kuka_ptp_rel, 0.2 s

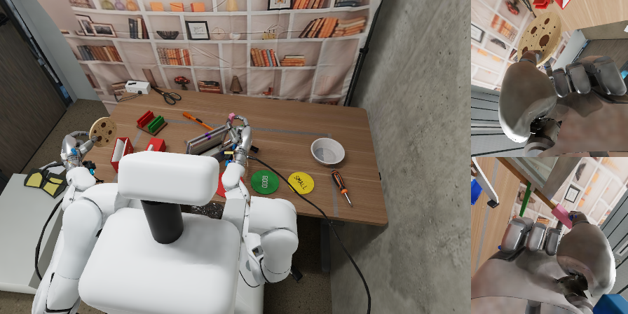R joints -69 -5 -27 -113 -10 -2 -38, 556 -40 272, 72 70 5, -69 70 19, 18, tips -61 -153 229, -58 -179 229, -31 -148 132, -10 -150 128, 9 -157 121. L joints 106 16 -38 -150 -7 35 20, 389 502 284, 83 -24 -50, 26 97 -3, 4, tips -52 163 212, -54 177 214, -28 156 122, -8 158 118, 12 163 109. Camera -287 -155 1106, 61 7 -79, 11 -99 0

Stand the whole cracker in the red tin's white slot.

R: PTP_REL {A1 1.66, A2 -0.54, A3 1.90, A4 1.87, A5 1.84, A6 0.82, A7 1.39}
R: GRIP(0.0)
L: PTP_REL {A1 -7.20, A2 1.67, A3 7.10, A4 -0.25, A5 3.18, A6 12.95, A7 7.91}
L: GRIP(0.0)
